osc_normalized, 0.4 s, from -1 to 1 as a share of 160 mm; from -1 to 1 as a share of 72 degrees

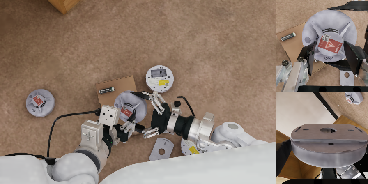R 364 24 215, 50 85 -17, -67 25 -70, 97. L 344 30 233, 55 -44 -70, -48 -86 17, 47. Camera 102 37 1192, 30 -5 -95, -16 -99 0

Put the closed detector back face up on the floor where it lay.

[0.001, -0.003, -0.003, 0.000, 0.000, 0.000, -0.23, -0.008, -0.002, -0.006, 0.001, 0.002, -0.001, 0.97]
